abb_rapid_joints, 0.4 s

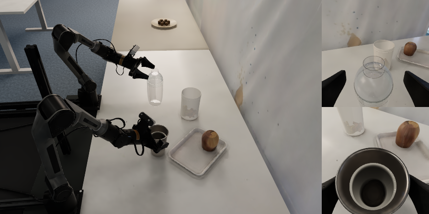R joints 30 96 -35 -3 -23 2, 340 -63 97, 68 47 -56, 57 -82 1, 99. L joints 32 71 -21 75 -54 -47, 317 298 202, 90 -32 -28, -33 -94 0, 98. Camera 299 -783 851, 6 77 -63, 100 -7 1
T_ROB_R: MoveAbsJ [29.6,96.0,-35.4,-2.6,-22.7,1.6], vmax, fine, tool0;
T_ROB_R: g_MoveTo 99.0;
T_ROB_L: MoveAbsJ [32.4,70.9,-21.5,74.6,-54.2,-47.5], vmax, fine, tool0;
T_ROB_L: g_MoveTo 98.2;

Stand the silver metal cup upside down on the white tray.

T_ROB_R: MoveAbsJ [30.1,97.2,-35.5,-1.8,-23.7,0.9], vmax, fine, tool0;
T_ROB_R: g_MoveTo 99.3;
T_ROB_L: MoveAbsJ [34.4,68.1,-22.4,79.2,-53.9,-52.4], vmax, fine, tool0;
T_ROB_L: g_MoveTo 99.8;
